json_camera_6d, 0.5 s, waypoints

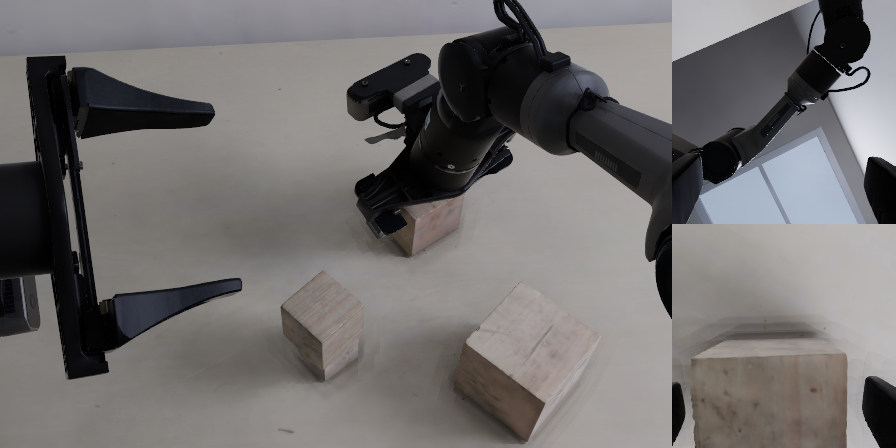R 80 -24 816, -15 40 91, 82 -46 34, 96. L -74 -12 460, 92 -11 37, -18 -97 15, 90. Camera 686, 0 -59 -81
{"right": {"position": [0.080, -0.024, 0.816], "rotation": [-0.551, -0.793, 0.258, 0.821, -0.461, 0.336], "gripper": 0.096}, "left": {"position": [-0.074, -0.012, 0.460], "rotation": [-0.347, 0.204, 0.915, -0.178, -0.973, 0.149], "gripper": 0.090}}

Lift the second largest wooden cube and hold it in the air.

{"right": {"position": [0.080, -0.023, 0.817], "rotation": [-0.552, -0.793, 0.260, 0.821, -0.462, 0.335], "gripper": 0.021}, "left": {"position": [-0.074, -0.012, 0.460], "rotation": [-0.347, 0.204, 0.915, -0.178, -0.973, 0.150], "gripper": 0.090}}
